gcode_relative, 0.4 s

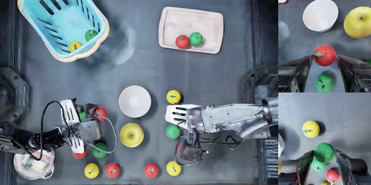R -61 -157 75, 1 1 -100, -19 -98 -1, 46. L -61 121 73, 26 -53 -81, -96 -19 -19, 46. Camera -34 -9 719, 7 0 -100, -1 -100 0

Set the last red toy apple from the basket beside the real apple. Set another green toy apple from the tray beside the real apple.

T1 G91 G1 X1.0 Y0.4 Z0.5 A0.0 B-0.1 C-0.2 S29.6
T2 G91 G1 X0.0 Y-0.6 Z0.5 A0.0 B0.0 C0.0 S29.7
